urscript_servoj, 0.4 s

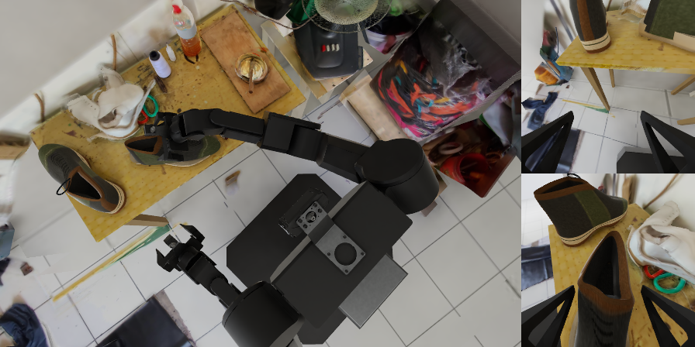R joints -38 -1 35 -74 -26 20 55, 644 104 98, 44 64 -63, 82 -57 0, 99. L joints -24 -10 6 119 3 2 -39, 423 289 21, 83 12 -54, 5 -99 -14, 99. Torso joints 80. Base. Camera 242 77 1106, 11 -12 -99, -72 -70 0
servoj([-0.6561, -0.0121, 0.6160, -1.2851, -0.4597, 0.3403, 0.9593]) # right
rq_move(2) # right
servoj([-0.4219, -0.1765, 0.1075, 2.0743, 0.0584, 0.0331, -0.6791]) # left
rq_move(2) # left
set_torso([0.080])
set_base([0.000, 0.000, 0.0000])

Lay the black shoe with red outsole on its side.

servoj([-0.6728, -0.0195, 0.6671, -1.2373, -0.4648, 0.3136, 0.9163]) # right
set_base([0.000, 0.000, -0.0006])
